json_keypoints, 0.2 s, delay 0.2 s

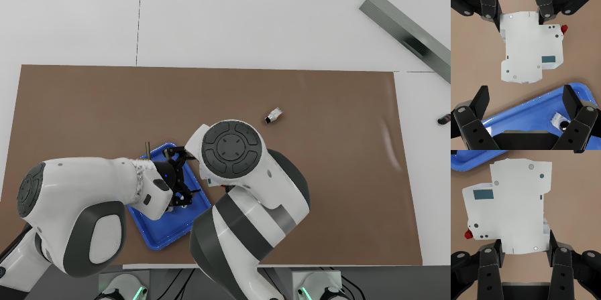R 495 -7 199, 0 0 -100, 99 15 0, 46. L 475 80 204, 8 -53 -85, -99 -15 -1, 87. Camera 461 9 751, 15 -2 -99, 0 -100 2
{"right": {"points": [495.4, -6.1, 318.7, 462.4, -11.5, 198.8, 528.1, -1.8, 198.6]}, "left": {"points": [464.8, 143.4, 305.7, 421.5, 72.3, 203.9, 527.8, 87.9, 204.5]}}

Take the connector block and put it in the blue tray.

{"right": {"points": [496.2, -5.6, 318.3, 483.5, -7.7, 198.3, 509.1, -4.0, 198.3]}, "left": {"points": [468.2, 105.4, 297.6, 424.9, 34.2, 195.9, 530.9, 51.2, 195.5]}}
